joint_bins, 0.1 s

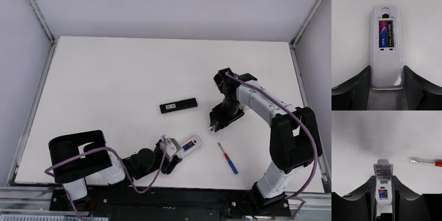R joints 21 99 70 -60 1 76, 270 -171 61, 2 -1 -100, -82 -57 -1, 24. L joints -68 101 17 65 -12 -4, 171 -22 19, 54 -78 -33, -82 -57 -1, 46. Camera -163 6 945, 49 1 -87, 2 -100 0

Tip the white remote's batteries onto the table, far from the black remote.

128 128 128 128 128 128 33 129 124 128 125 128 129 85
